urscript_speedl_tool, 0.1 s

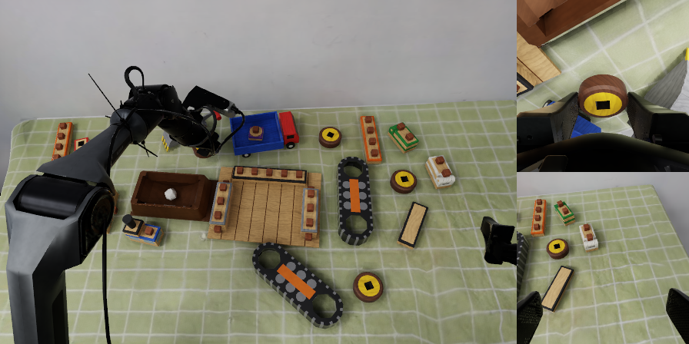R 352 508 216, 10 64 77, 99 0 -13, 100. L -157 666 504, 19 94 29, -84 0 55, 51. Camera 711, -4 84 54, 100 5 0

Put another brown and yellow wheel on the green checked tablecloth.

speedl(in_tool([0.000, 0.000, 0.000, 0.00, 0.00, 0.00]), a=5) # right
rq_move(0) # right
speedl(in_tool([-0.036, -0.140, -0.021, 0.14, 0.00, 0.35]), a=5) # left
rq_move(157) # left
